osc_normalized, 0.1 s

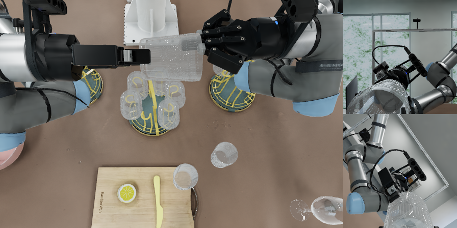R 597 -20 516, 2 100 0, 58 -1 82, 68. L 565 53 515, 5 -100 0, -100 -5 0, 8. Camera 834 -16 815, -40 9 -91, 7 100 7

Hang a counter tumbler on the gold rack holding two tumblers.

[0.003, -0.004, 0.007, 0.006, -0.003, -0.005, 0.37, 0.000, 0.003, 0.006, 0.000, 0.000, 0.000, 0.00]
